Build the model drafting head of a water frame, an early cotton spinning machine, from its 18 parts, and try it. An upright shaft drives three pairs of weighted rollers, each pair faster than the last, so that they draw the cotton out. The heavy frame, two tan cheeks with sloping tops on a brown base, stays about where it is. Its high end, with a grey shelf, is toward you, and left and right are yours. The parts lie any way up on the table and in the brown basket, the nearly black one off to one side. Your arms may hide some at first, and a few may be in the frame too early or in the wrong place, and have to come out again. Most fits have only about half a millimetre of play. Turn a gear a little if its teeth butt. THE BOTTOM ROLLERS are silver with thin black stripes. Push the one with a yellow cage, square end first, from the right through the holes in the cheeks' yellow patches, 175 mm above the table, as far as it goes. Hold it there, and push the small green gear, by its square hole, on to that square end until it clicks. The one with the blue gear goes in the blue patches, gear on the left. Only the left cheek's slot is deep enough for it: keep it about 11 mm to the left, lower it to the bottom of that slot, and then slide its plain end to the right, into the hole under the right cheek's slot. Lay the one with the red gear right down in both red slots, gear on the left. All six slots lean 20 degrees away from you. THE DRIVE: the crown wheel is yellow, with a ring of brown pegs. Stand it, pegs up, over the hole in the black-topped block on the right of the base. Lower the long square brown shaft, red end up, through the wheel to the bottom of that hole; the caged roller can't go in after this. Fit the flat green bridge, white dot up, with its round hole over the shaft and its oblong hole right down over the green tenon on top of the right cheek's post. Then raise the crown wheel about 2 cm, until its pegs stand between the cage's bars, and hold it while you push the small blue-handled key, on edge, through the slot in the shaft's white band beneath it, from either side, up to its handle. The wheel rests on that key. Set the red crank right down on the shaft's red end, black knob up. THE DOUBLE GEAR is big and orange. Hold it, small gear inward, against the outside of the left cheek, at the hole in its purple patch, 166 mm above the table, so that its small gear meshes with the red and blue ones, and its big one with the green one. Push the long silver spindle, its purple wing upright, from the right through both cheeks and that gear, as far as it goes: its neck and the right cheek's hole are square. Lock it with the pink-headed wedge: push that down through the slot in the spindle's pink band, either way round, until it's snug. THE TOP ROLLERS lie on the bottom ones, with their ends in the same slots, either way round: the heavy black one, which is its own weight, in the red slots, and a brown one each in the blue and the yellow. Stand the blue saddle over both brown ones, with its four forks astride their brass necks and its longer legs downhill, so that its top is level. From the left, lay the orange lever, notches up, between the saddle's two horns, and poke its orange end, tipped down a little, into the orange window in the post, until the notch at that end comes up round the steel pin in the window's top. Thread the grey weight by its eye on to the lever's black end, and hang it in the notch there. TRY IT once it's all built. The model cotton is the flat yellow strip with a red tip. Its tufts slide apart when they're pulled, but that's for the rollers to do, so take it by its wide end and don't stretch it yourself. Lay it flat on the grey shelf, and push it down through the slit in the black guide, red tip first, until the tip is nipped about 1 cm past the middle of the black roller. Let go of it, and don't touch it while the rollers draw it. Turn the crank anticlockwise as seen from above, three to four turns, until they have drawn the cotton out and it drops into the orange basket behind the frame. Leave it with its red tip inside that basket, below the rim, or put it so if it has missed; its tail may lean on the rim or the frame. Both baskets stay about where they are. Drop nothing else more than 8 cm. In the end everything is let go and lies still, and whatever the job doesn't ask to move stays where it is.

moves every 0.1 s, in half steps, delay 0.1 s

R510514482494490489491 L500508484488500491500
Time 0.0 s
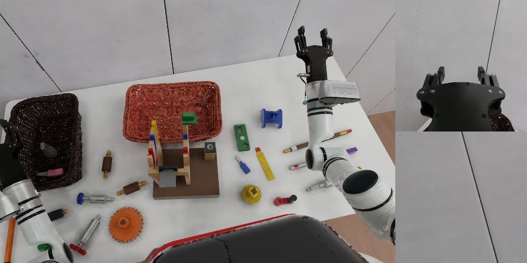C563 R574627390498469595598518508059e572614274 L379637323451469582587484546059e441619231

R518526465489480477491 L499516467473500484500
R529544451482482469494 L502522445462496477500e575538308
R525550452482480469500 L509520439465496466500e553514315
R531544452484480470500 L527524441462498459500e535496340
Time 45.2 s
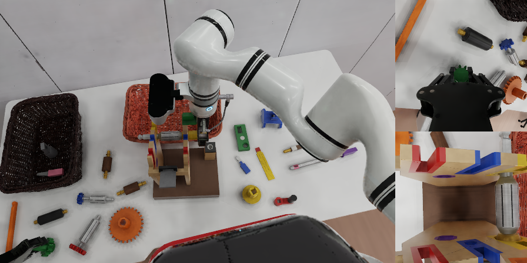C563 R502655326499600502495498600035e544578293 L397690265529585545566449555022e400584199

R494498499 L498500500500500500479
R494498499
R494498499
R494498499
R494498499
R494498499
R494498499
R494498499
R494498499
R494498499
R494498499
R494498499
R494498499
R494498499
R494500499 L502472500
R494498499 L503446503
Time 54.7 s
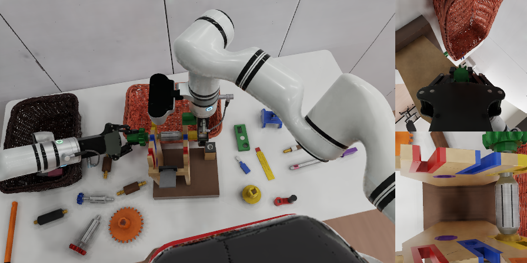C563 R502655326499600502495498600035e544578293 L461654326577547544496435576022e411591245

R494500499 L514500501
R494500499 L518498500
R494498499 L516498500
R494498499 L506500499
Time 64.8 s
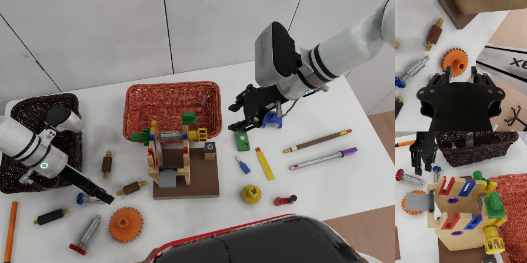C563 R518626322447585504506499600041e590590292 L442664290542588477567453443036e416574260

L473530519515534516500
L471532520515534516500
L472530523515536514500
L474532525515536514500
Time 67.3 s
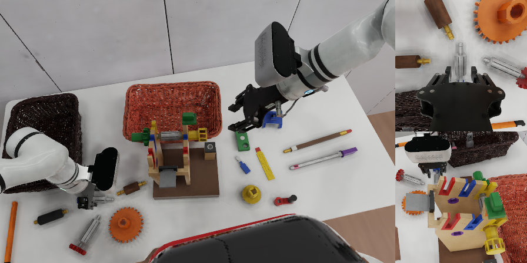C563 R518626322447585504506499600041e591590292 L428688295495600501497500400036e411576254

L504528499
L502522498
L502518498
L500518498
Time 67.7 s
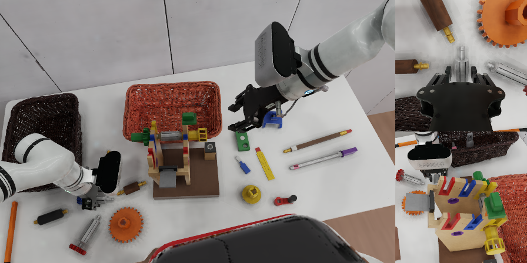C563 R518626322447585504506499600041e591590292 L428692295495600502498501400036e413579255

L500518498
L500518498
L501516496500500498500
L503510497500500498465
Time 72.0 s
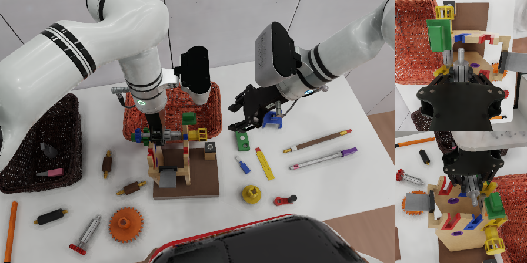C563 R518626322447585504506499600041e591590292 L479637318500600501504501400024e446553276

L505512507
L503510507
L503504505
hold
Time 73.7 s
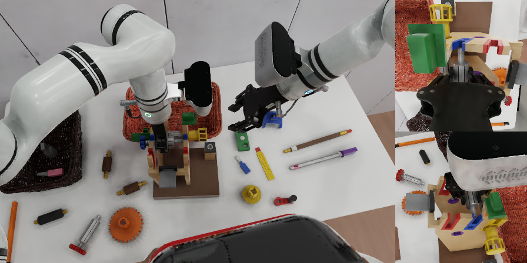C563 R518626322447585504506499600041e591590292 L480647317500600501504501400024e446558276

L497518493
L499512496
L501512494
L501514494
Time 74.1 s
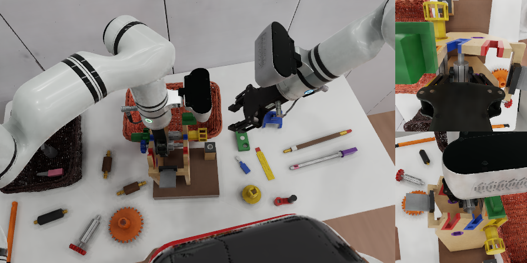C563 R518626322447585504506499600041e591590292 L480649316500600501504501400024e445560276

L499516494
L499510496
L498504498
hold
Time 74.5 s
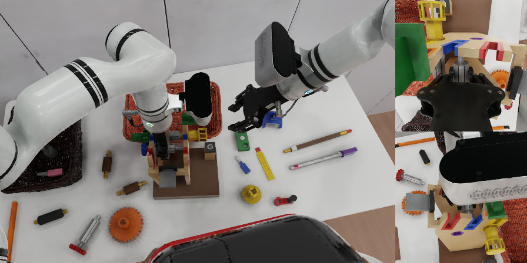C563 R518626322447585504506499600041e591590292 L480651315500600501504501400024e445560276

hold
L504500501
L510500500
L510500500
L513500499
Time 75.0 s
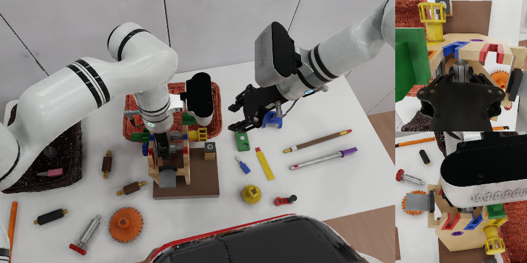C563 R518626322447585504506499600041e591590292 L481651315500600501504501400024e446561276

L516500500
L516500500
L513500499
L506500499
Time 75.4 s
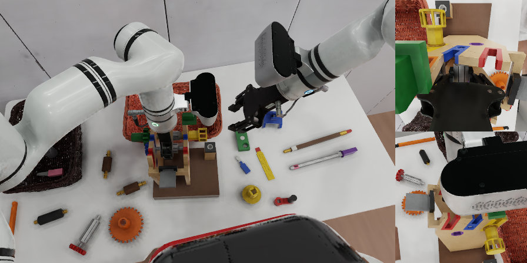C563 R518626322447585504506499600041e591590292 L482651315500600501504501400024e447561276

L504500499
L504500499
L504500499
L504500499
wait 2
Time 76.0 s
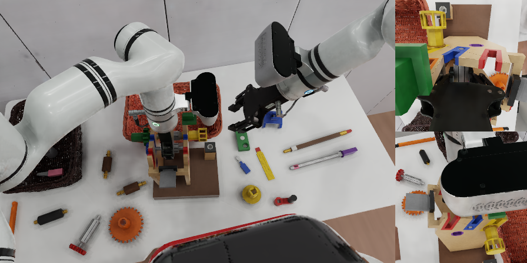C563 R518626322447585504506499600041e591590292 L482651315500600501504501400024e447561276

hold
L502500498500500498514
L502500498500500498514
L498478502500500500510
L493458503
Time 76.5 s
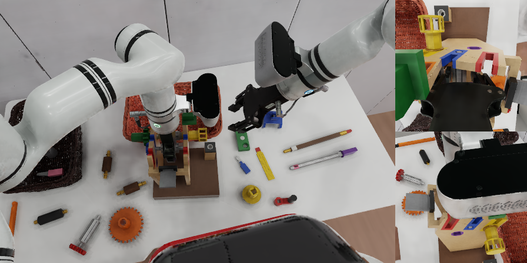C563 R518626322447585504506499600041e591590292 L483650315501600501504501400037e447560276

L497448503
L495448503
L497468503
L497488503
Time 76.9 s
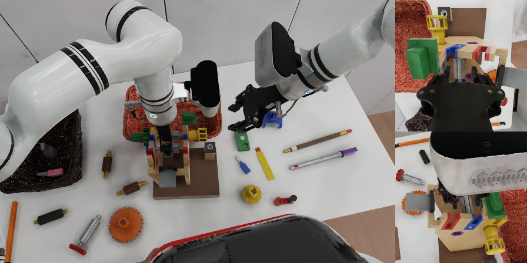C563 R518626322447585504506499600041e591590292 L483642315501600501504501400037e446555276

hold
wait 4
L491462475500496500500
L486426452500494498500
L469418436503488497500
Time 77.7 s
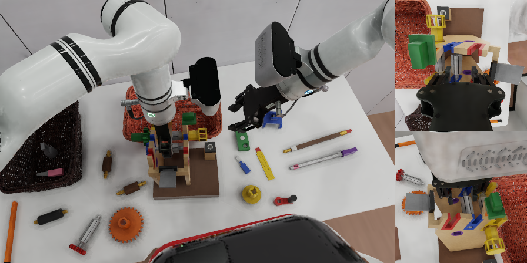C563 R518626322447585504506499600041e591590292 L482634310502600501506501400037e441551274

L453432426502482498500
L443464432500478498500
L445488445502476498500
L448498450502476498500
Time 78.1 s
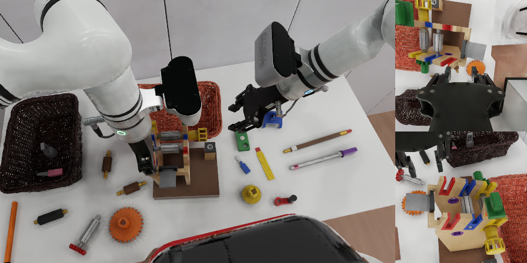C563 R518626322447585504506499600041e591590292 L473626296502600503522502402037e427544266

L450512456501476496500
L447528460501472496500
L450532464500474498500
L454538469500476498500
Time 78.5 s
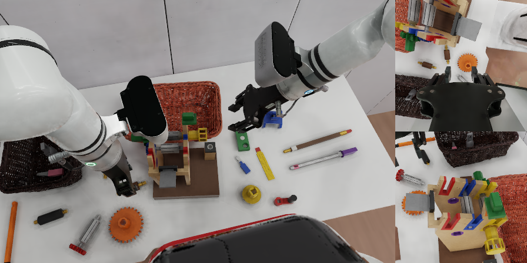C563 R518626322447585504506499600041e591590292 L463630288504600504538502408037e415544258

L453546473502474498500e454526459
L451550471500474498500e456530458
L455552474501476496500
L454556476500476498500
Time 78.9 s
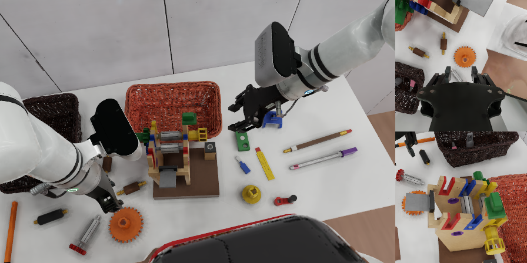C563 R518626322447585504506499600041e591590292 L455639283504600506554503416037e407548250

L454558476500474498500
L475536484500484498500
L472536486500484498500
L468548487501480496500
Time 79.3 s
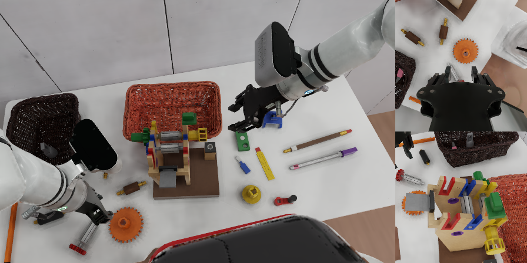C563 R518626322447585504506499600041e591590292 L448648280505600508565503424037e402552243

L456562478498476498500
L474538486500484498500
L476540487500484498500
L472552488500480498500
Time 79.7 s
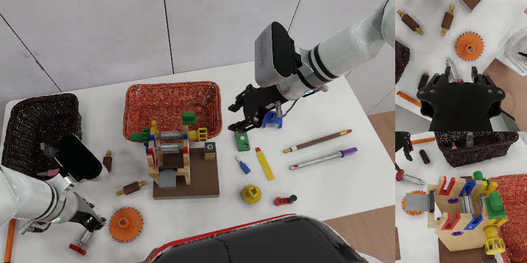C563 R518626322447585504506499600041e591590292 L442656277505600509573503432037e399556238

L460564479498476498500
L480540489500486498500e490534473
L478540489500486498500e492536472
L474554490501482496500
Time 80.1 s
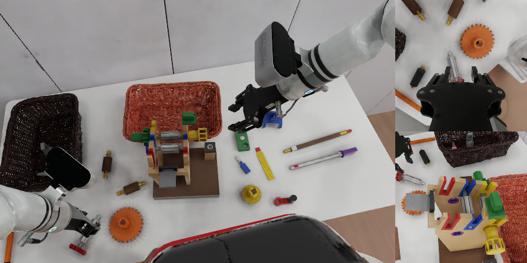C563 R518626322447585504506499600041e591590292 L435666276504599510581502442037e397563232

L465562482498478498500
L480542487500484498500
L487534493500490498500
L487534495500490498500
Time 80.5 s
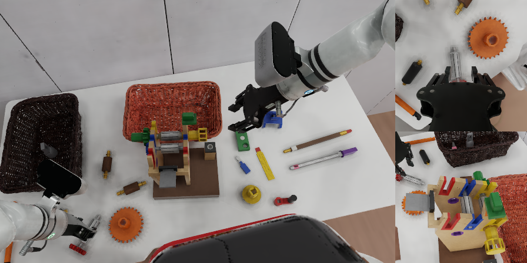C563 R518626322447585504506499600041e591590292 L430675274504599511587502451037e396568228

L485532493500490498500
L489526494500492498500
L491522494500494498500
L495518497
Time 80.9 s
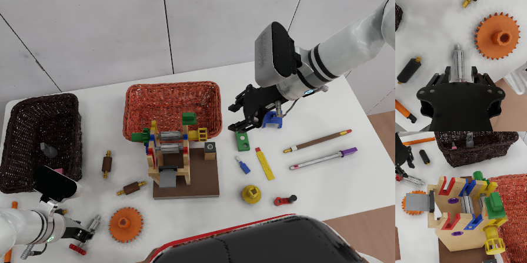C563 R518626322447585504506499600041e591590292 L427680273504599512590501456037e396571226

L495516497498496500500
L497516497498494500500
L497516497e502518490
L495514497500496498500e501518486
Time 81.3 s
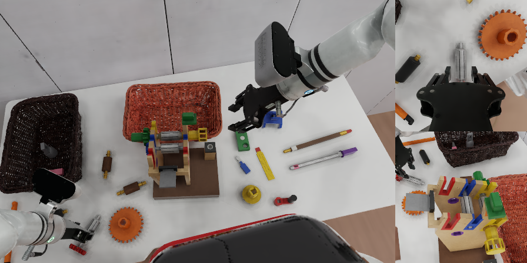C563 R518626322447585504506499600041e591590292 L426683273504599511591501458037e396573225

L497510495
L500504498
L503502503
hold
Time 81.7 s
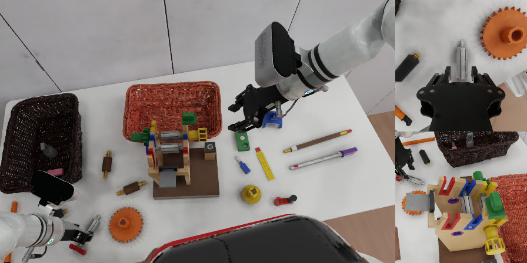C563 R518626322447585504506499600041e591590292 L425684272504599511592501460037e397575224

hold
L503516503
L505530505502500502500
L506534501
L508528500
L504522499
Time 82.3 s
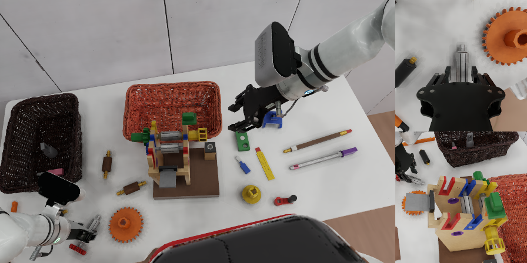C563 R518626322447585504506499600041e591590292 L426689273503599512592502460037e398579225

L504518499
L502518500
L502518500
L502516498
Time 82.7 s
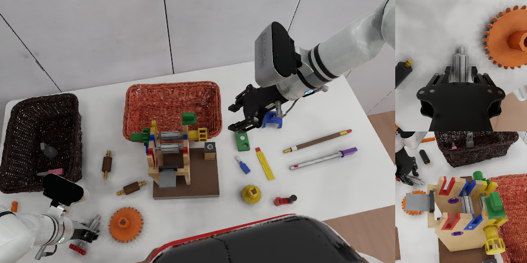C563 R518626322447585504506499600041e591590292 L426693274503599512592502460037e399582226

L502514498
L500508498500500500464
L500504498500500500464
L501502496500500500476
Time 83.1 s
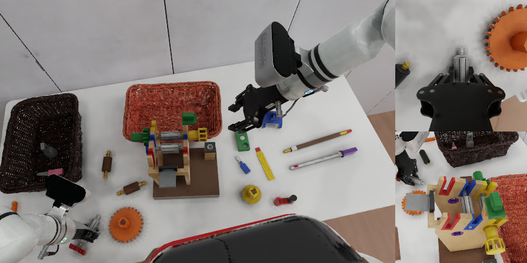C563 R518626322447585504506499600041e591590292 L426695274503599512591502460024e399583226

L501502496500500500478
L501502496500500500478
L500502498500500500478
hold
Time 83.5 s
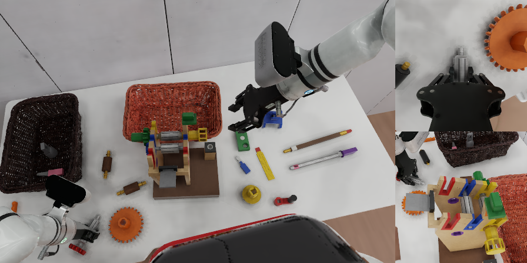C563 R518626322447585504506499600041e591590292 L426695274503599512591502459024e399582226

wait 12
L502474498
L502446498
L514414509498510498490
L529400517498520498490
L545392526499528496490
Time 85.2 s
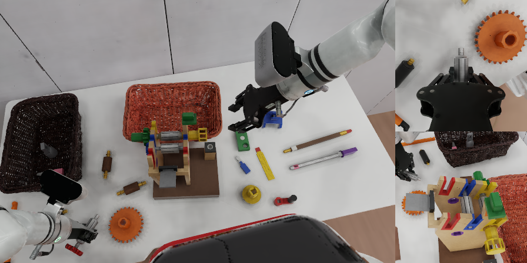C563 R518626322447585504506499600041e591590292 L430680274506599510589499454024e397574227

L551394528497532493490e501452531
L555394531498532491490e506460536
L558398527496532491490
L561398530495534493490
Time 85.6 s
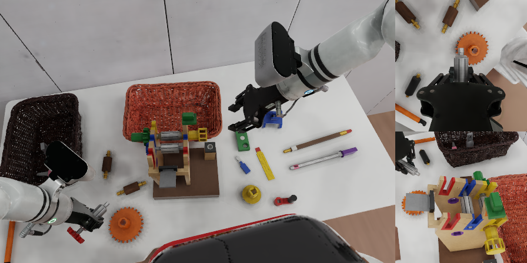C563 R518626322447585504506499600041e591590292 L442660278514599505575492435024e398565235

L564398537495534493490
L567402539496536491490
L573406541496538489490
L576416543496540489490
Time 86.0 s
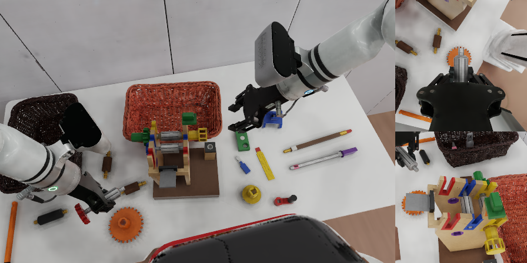C563 R518626322447585504506499600041e591590292 L454641285521598497556485418024e404558247

L578426544496540489490
L573446543496536491490
L567462541496532491490
L552476532495526493490
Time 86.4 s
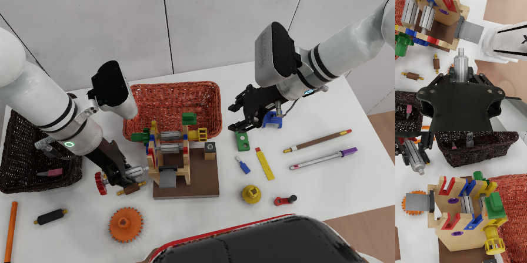C563 R518626322447585504506499600041e591590292 L468630294526596488532480407024e416556261

L551490536495524493490
L553502540495524495490
L551506536497522495490
L533502518498514498490
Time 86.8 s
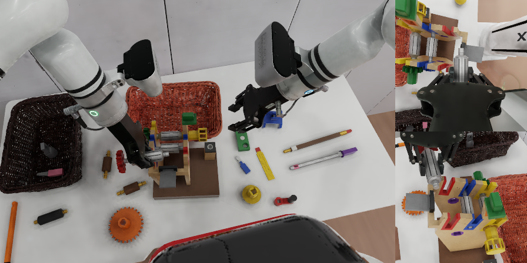C563 R518626322447585504506499600041e591590292 L477629302528594482515477404024e429557270

L523508515498510498490
L518512518498510498490
L521514517498508500490
L516510510498506500490
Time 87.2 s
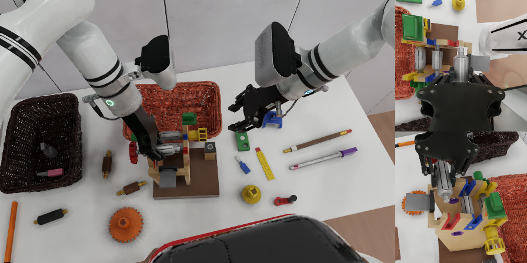C563 R518626322447585504506499600041e591590292 L481631306528594479509476403024e439558274

L513510507498506500490
L509510506
L509510506498504500490
L509510506
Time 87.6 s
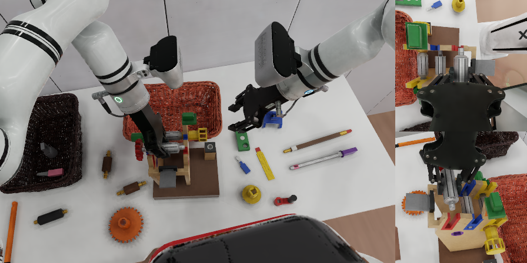C563 R518626322447585504506499600041e591590292 L482634307528593478505475403024e445559276

L509510504500502500490
L507508504
L503504503
Le516502501
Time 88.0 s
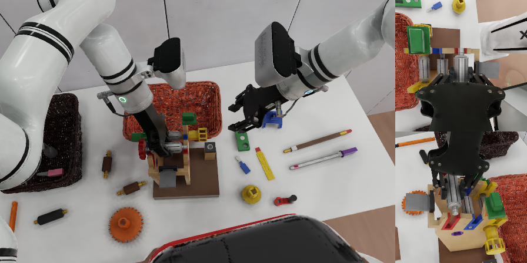C563 R518626322447585504506499600041e591590292 L483635308528593477505475403024e449559276

Le514500501
Le512500501
Le512498501
Le512498501
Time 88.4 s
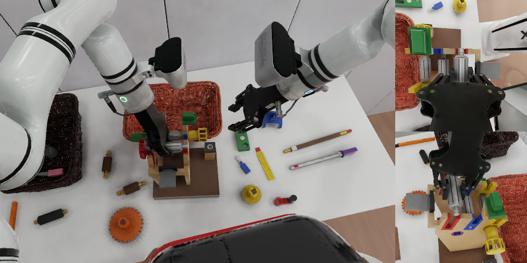C563 R518626322447585504506499600041e591590292 L484635308528593477505475403024e449560276

Le512498501
Le512498501
Le512498501
L500504502500502500506e510500502
L499508504e506504501
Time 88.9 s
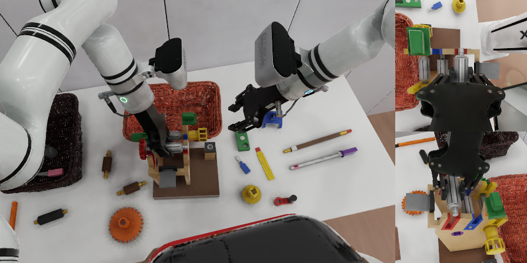C563 R518626322447585504506499600041e591590292 L483636309528593477504475403024e449560277

L502514498
L503516495e482512498
L501518494
L499518496
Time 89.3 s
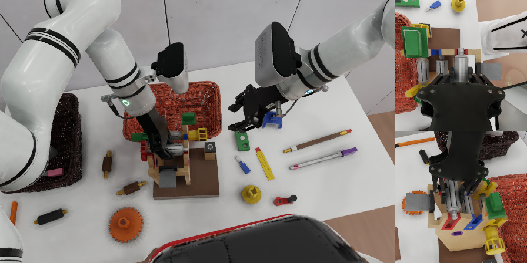C563 R518626322447585504506499600041e591590292 L484638308527593477503475403024e449561276

L499516496
L499516496
L499516496
L499514496
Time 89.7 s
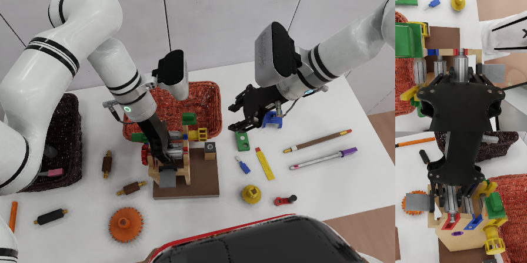C563 R518626322447585504506499600041e591590292 L484642307527593477503475403024e446563276

L498512498
L498512498
L498510498
L498506500
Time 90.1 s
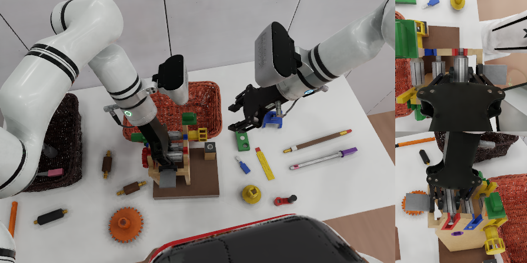C563 R518626322447585504506499600041e591590292 L484643306528593477503475403024e445565276

hold
hold
hold
L500502502500500500514
L500500502500500500514
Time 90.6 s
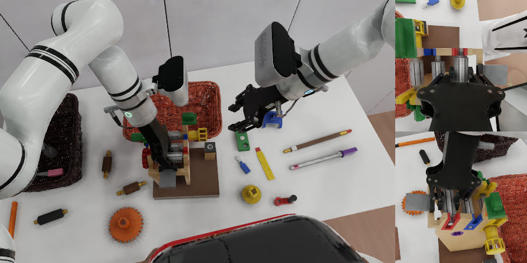C563 R518626322447585504506499600041e591590292 L484644306528593477504475403027e444565276

L500500500502500500510
hold
hold
hold
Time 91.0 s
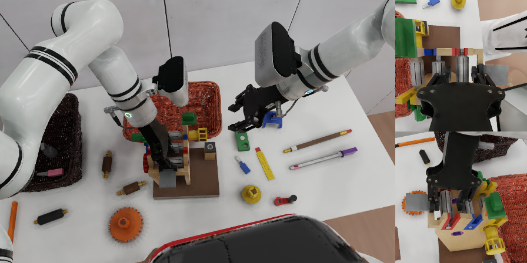C563 R518626322447585504506499600041e591590292 L484644306528593478504476403037e444565275

hold
L497480503
L490462508
L489450512
